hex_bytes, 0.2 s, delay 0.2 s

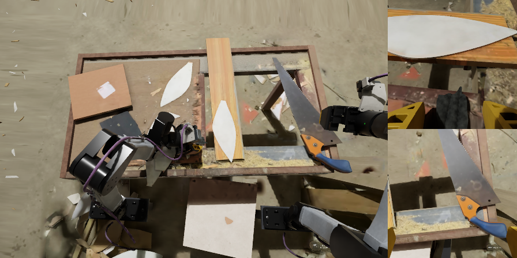R 406 595 221, 2 89 46, 100 1 -8, 93. L 16 880 235, 86 49 10, 12 -2 -99, 47. Camera 898, 0 95 30, 100 0 0

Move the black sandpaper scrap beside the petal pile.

8008008008008008000007FE8058008008008007CE
